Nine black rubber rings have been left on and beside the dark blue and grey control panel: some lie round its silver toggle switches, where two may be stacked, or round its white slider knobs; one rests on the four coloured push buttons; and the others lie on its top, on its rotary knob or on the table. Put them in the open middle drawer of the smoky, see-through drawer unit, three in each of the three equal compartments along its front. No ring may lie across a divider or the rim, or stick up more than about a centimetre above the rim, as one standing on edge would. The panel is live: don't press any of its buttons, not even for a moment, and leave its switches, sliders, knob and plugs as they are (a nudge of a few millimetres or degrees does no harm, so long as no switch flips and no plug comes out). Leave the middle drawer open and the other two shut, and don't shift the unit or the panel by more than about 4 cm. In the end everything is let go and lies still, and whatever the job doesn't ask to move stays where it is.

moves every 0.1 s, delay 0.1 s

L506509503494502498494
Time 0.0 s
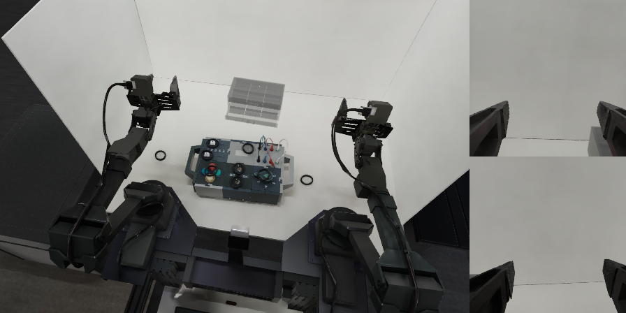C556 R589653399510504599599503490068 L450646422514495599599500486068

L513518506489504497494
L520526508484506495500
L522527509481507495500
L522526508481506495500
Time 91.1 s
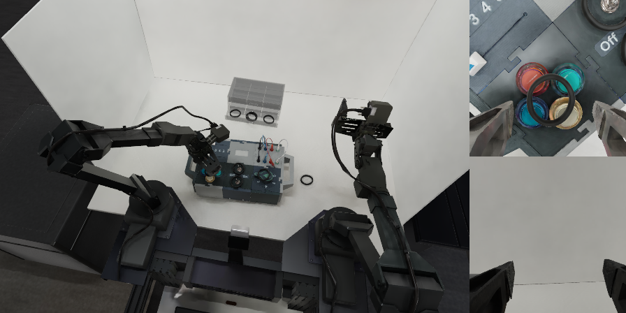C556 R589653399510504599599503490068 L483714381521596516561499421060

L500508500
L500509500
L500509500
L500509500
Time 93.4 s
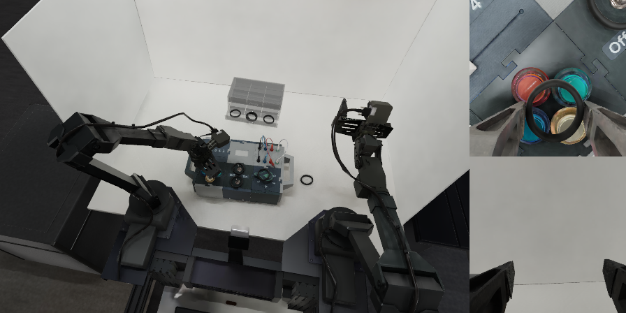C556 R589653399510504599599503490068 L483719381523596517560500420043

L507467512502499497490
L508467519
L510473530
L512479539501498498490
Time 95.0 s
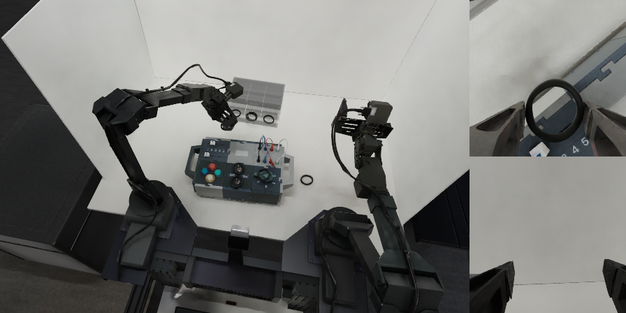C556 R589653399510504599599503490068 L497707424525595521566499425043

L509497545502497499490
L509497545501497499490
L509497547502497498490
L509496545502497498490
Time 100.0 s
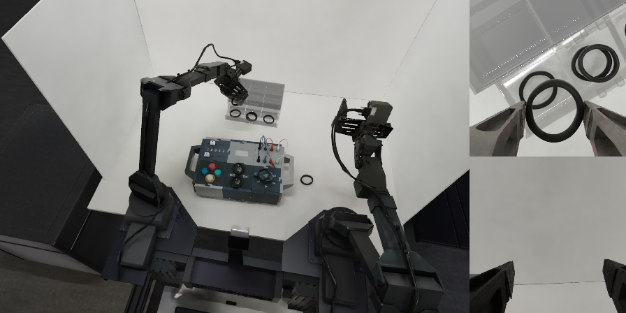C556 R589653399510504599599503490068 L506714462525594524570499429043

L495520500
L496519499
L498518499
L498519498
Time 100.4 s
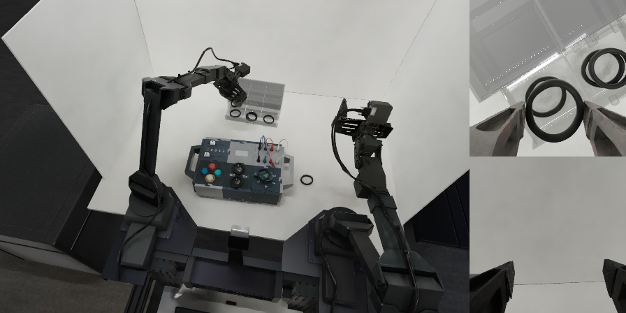C556 R589653399510504599599503490068 L505719463526593525570500429043

L498517498
L498516498
L497513497
L497512497
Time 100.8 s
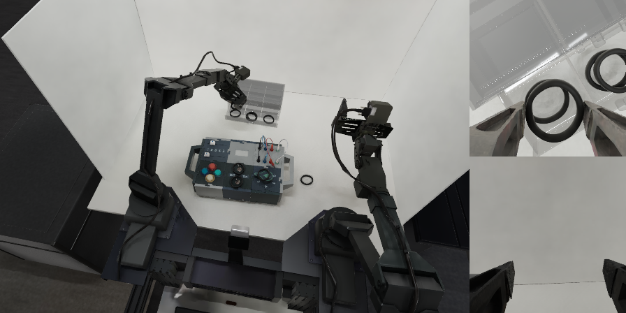C556 R589653399510504599599503490068 L505722464526593525570500429043

L498513497
L498514498
L498511497
L497508497
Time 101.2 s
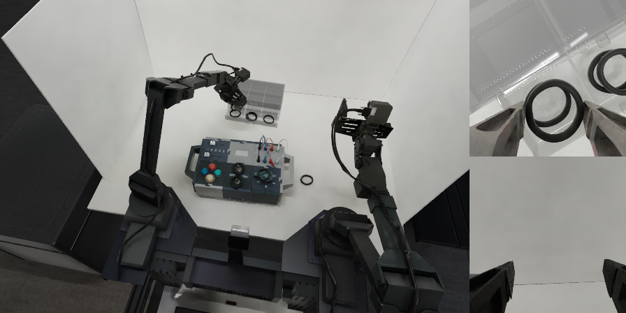C556 R589653399510504599599503490068 L506725464526593525570499429043

L497507497
L497506496
L498506497
L498507496
L498505497
L497506497
L498505497
L498505497
L498506496
L497506497
L498506496
L498506496
L498505497
L498505497
L498506496
L498505497
L497506497
L498506496
L498506496
L498506496
L498505497
L498505497
L498505498
L498505497
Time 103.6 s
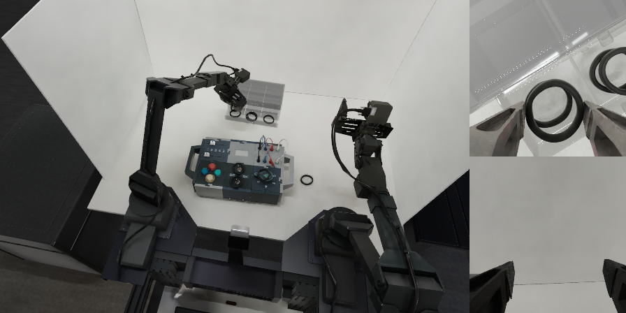C556 R589653399510504599599503490068 L505725464525594525570499429043

L498505497
L499504497
L499504497
L498509497
L497513496
L498512496
L499508497
L498506497
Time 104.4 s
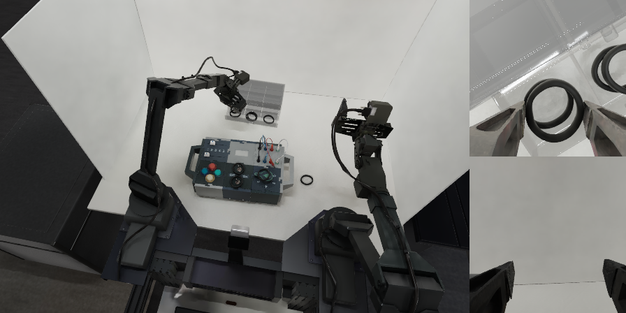C556 R589653399510504599599503490068 L505728463525594524570499429043

L499504497
L499504497499501501514
L499503498499501501508
L498504498499500501505
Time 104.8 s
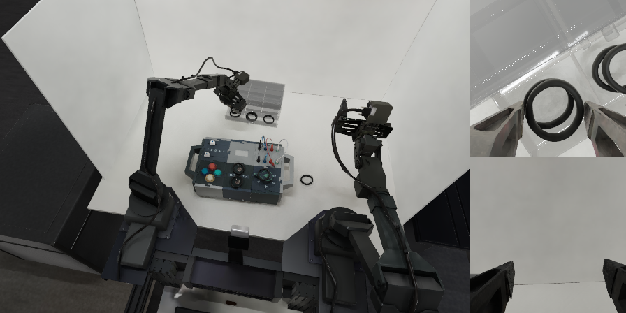C556 R589653399510504599599503490068 L505728463525594524570499429048

L499503498
L500503498
L500503498
L499502498
L501488502501500499500
L504473505503500498500
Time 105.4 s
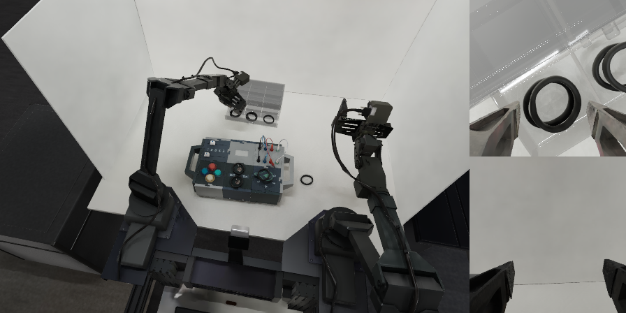C556 R589653399510504599599503490068 L505728463525594524570499429051

L499468498504500498500
L494466490504500498500
L489475476502502499500
L485482467
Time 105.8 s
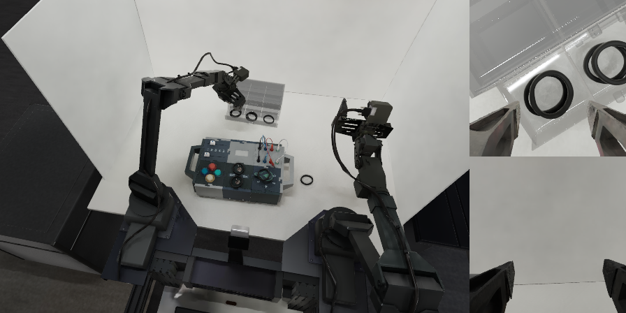C556 R589653399510504599599503490068 L504721461526593526570500428051

L486486468501502500500
L487488466501504499500
L488489462501506499500
L488489460501506499500
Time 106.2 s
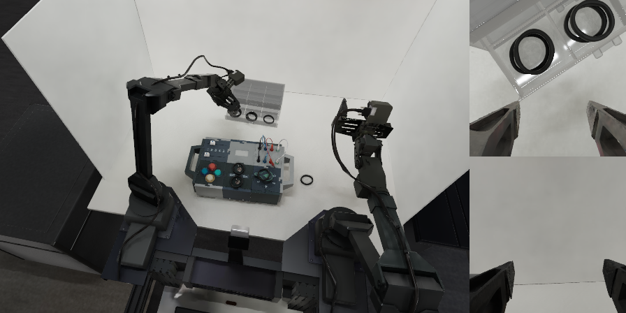C556 R589653399510504599599503490068 L499716449528593526567501425051

L493493472501504500500
L495495471501504500500
L496495464500506499500
L496493457500508499500
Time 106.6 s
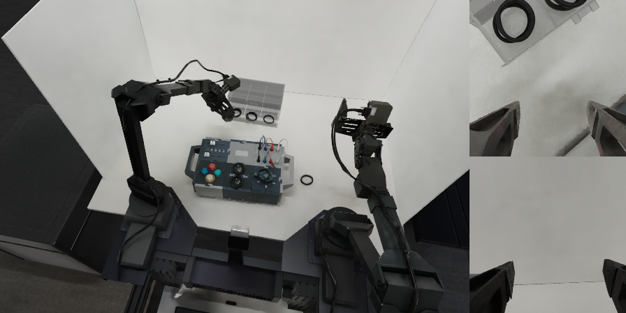C556 R589653399510504599599503490068 L495713439530592526563501422051

L499496469500506500500
L501498468500506500511
L502498462500507500511
L502497455500508500506
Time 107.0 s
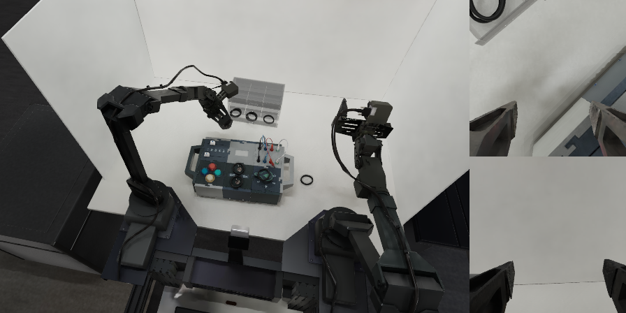C556 R589653399510504599599503490068 L494710428532592524558501419058

L503500468499506500500
L504501467499506500500
L504502462499506500500
L506502455499508500500
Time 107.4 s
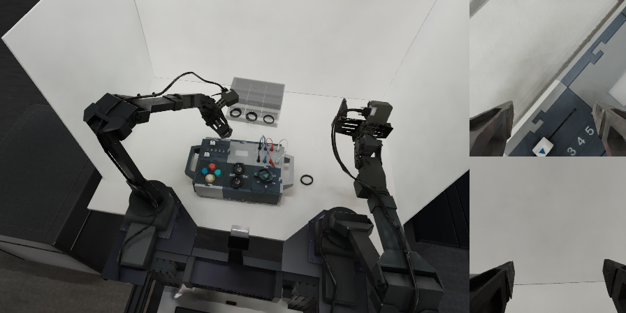C556 R589653399510504599599503490068 L494708417534591523552502415061

L506503467499506500500
L508504468498505501500
L510505463498505501500
L513504456498508501500
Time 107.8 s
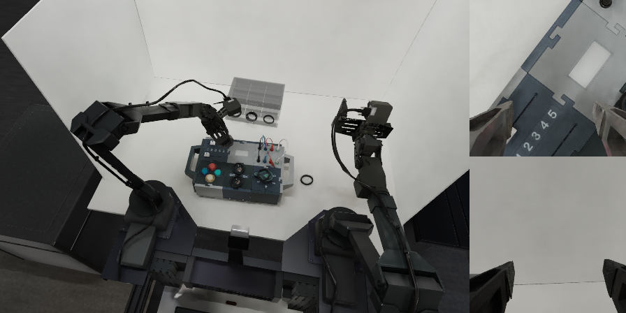C556 R589653399510504599599503490068 L497707405537591521547502412061

L509504468499506501500
L511505470498506501500
L515506468498506501500
L519506461498508501500
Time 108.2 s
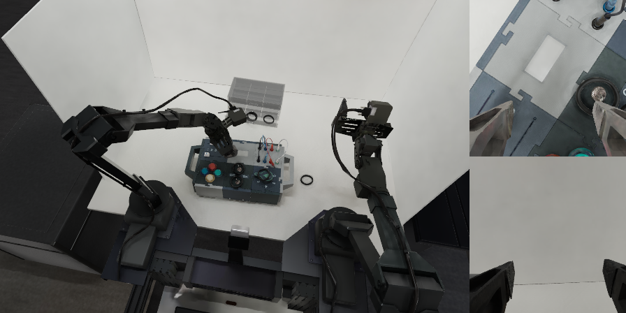C556 R589653399510504599599503490068 L501706394539590518541501409061

L513506471499506501500
L516506474499506501500
L521506474499506501500
L529506468499508502500
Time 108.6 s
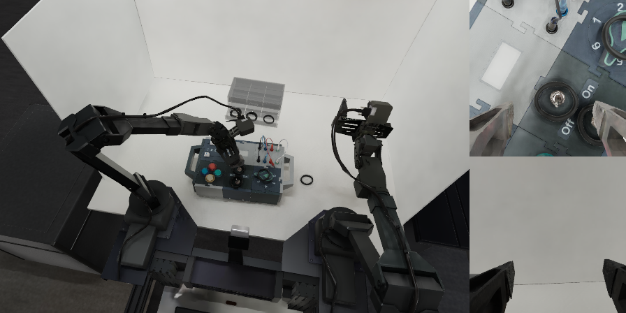C556 R589653399510504599599503490068 L507706384541590515535500406061

L522505478499506502500
L524503485500505501500
L525503490
L528504488500504500500
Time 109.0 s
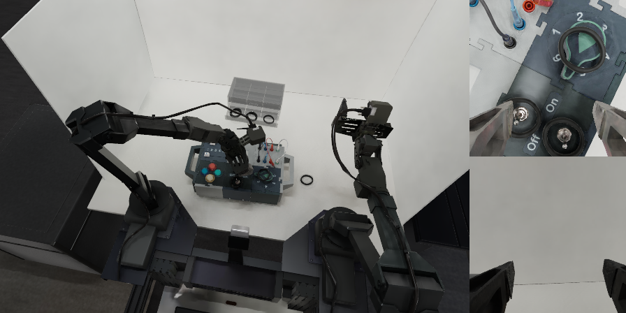C556 R589653399510504599599503490068 L515707377541590512530499404061

L524504488500504501500
L517504492
L514504496
L513505497
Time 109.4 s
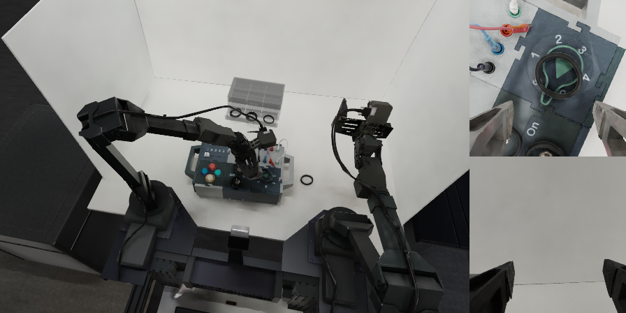C556 R589653399510504599599503490068 L522707374542590511527500404061

L513504498
L511505497
L511504497500502501500
L511505498
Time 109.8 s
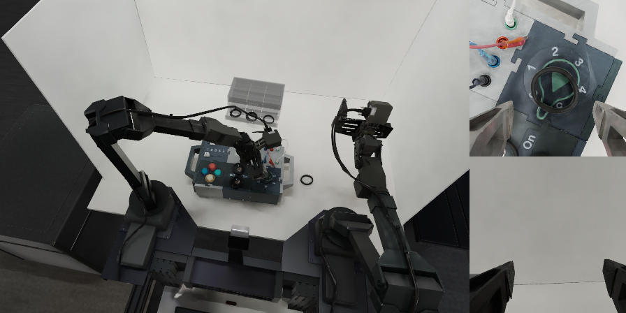C556 R589653399510504599599503490068 L526707374541590511527500404061

L511505497
L508504497
L505503497
L503504497
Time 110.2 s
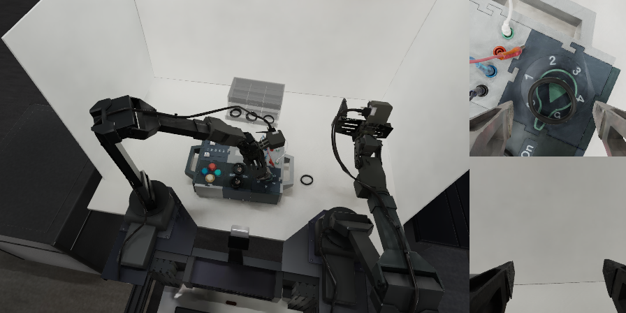C556 R589653399510504599599503490068 L528708374542590511526500403061

L503504497
L503504497
L502503497
L502503497
L502503497
L502504497
L503503497
L501503497
L501503498
L501503498
L501503498
L501503498
L501503498
L501503498
L501503498
L501503498
L501503498
L501503498
L501503498
L502502498
L501503498
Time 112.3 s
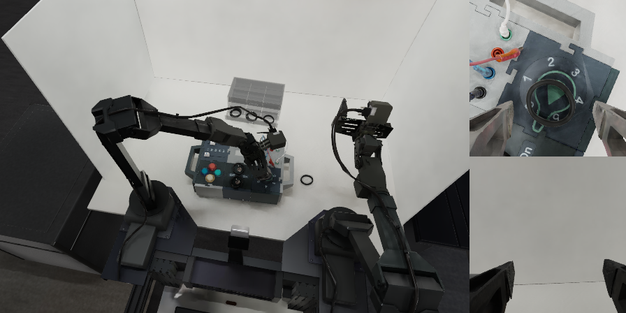C556 R589653399510504599599503490068 L528708374541591511526500403061

L501501499
L501501498
L501509499
L501515500
L500518500
L497515499
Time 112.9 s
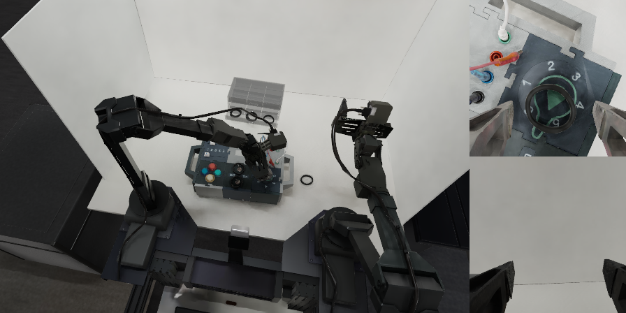C556 R589653399510504599599503490068 L530710374542590511526500403061

L496514498
L496514498
L496515498
L496514498
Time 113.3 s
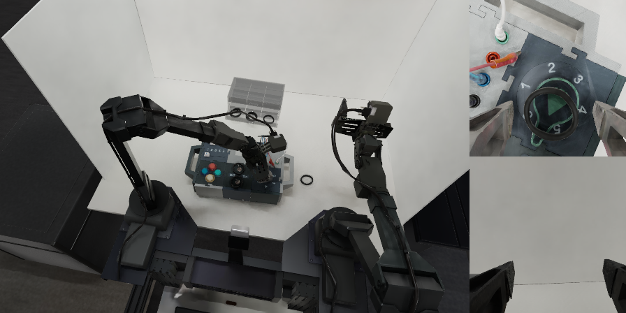C556 R589653399510504599599503490068 L530713374542590511526500404061

L495511498
L495511498
L495512498
L495510498
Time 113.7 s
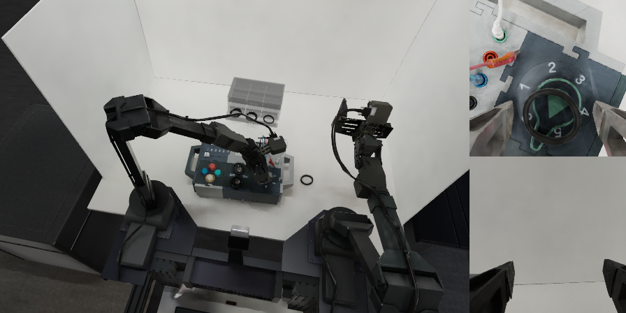C556 R589653399510504599599503490068 L530715374542590511526500403061

L495508498
L495507498
L496506498
L495506498
